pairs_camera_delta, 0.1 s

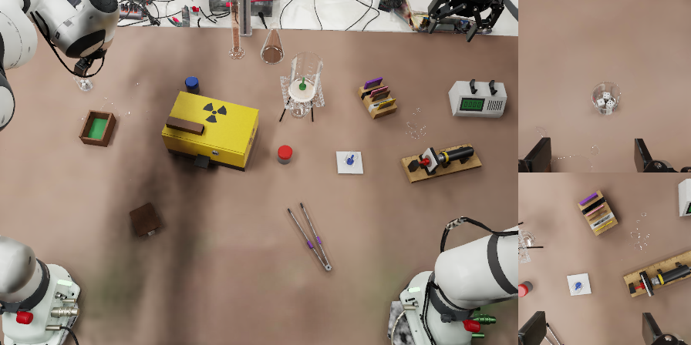R 452 -328 986, -12 51 85, 98 18 2, 88. L -530 -334 1288, -46 22 86, 38 -83 41, 78. Camera 1184, 2 -44 -90

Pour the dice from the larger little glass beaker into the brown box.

L: position x=-3 y=-6 z=+8 rotation rx=+0.5 ry=-3.6 rz=-0.9 grip=-1
